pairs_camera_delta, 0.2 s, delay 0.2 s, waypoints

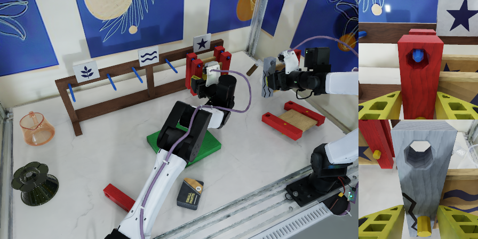R 346 -151 934, -40 -19 90, 89 -30 33, 32. L 75 -165 970, -45 -64 63, 89 -31 32, 33. Camera 693, 0 -71 -70

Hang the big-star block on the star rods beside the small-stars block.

R: position x=+0 y=+0 z=+0 rotation rx=-0.4 ry=+0.3 rz=-0.1 grip=-32 | L: position x=-1 y=-1 z=+1 rotation rx=+0.0 ry=-0.1 rz=+0.1 grip=-33
